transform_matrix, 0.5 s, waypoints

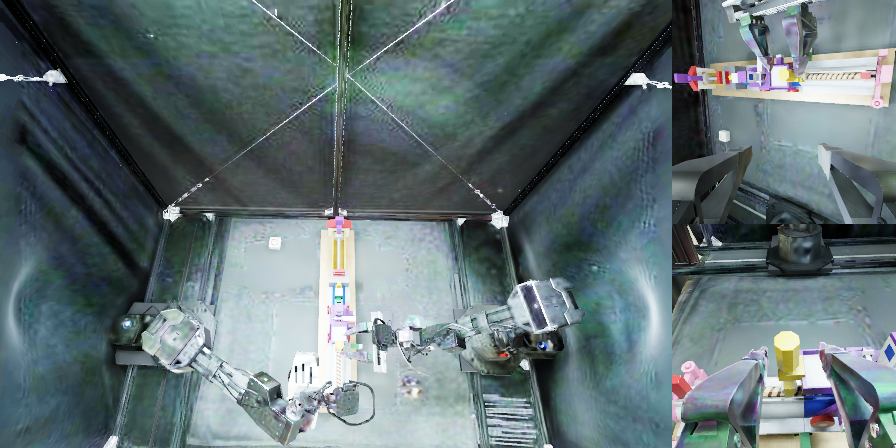R -42 -35 172, -3 96 -28, 100 3 0, 38. L -120 58 299, 50 -14 -86, -87 -1 -50, 56. Camera -208 17 1216, 45 -1 -89, 2 -100 2
right matrix: -0.007 1.000 -0.030 -0.042 0.282 0.031 0.959 -0.035 0.959 -0.002 -0.282 0.172; gripper: 0.038
left matrix: -0.056 -0.866 0.496 -0.120 -0.990 -0.015 -0.137 0.058 0.126 -0.499 -0.857 0.299; gripper: 0.056

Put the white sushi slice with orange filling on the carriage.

right matrix: -0.013 0.999 -0.033 -0.043 0.281 0.036 0.959 -0.046 0.960 0.003 -0.281 0.178
left matrix: -0.055 -0.866 0.496 -0.120 -0.990 -0.016 -0.137 0.058 0.127 -0.499 -0.857 0.299; gripper: 0.057
